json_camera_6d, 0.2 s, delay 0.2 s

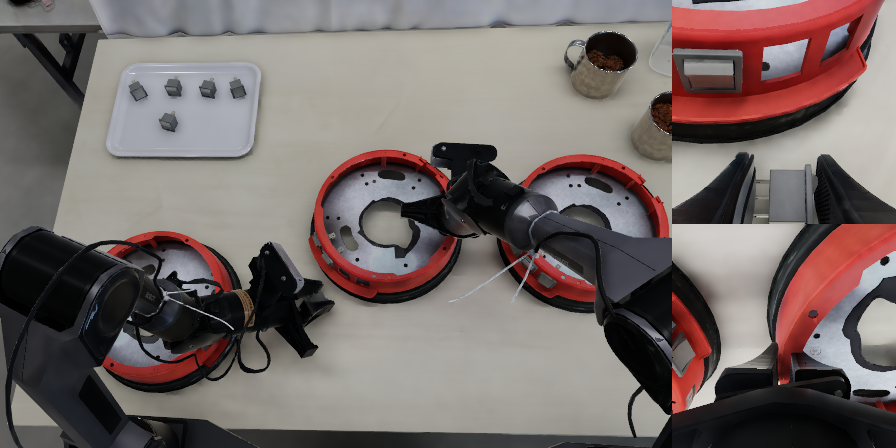R 177 -5 848, 9 12 99, -99 -8 10, 8. L -25 108 852, 72 -6 69, 50 72 -47, 32. Camera 853, -7 -38 -92
{"right": {"position": [0.177, -0.005, 0.848], "rotation": [-0.091, 0.989, -0.113, -0.991, -0.079, 0.105], "gripper": 0.008}, "left": {"position": [-0.025, 0.108, 0.852], "rotation": [0.470, -0.687, -0.554, 0.504, 0.724, -0.470], "gripper": 0.032}}

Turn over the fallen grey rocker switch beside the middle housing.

{"right": {"position": [0.178, 0.006, 0.853], "rotation": [-0.081, 0.987, -0.138, -0.991, -0.065, 0.116], "gripper": 0.000}, "left": {"position": [-0.025, 0.108, 0.850], "rotation": [0.474, -0.684, -0.555, 0.501, 0.727, -0.470], "gripper": 0.025}}
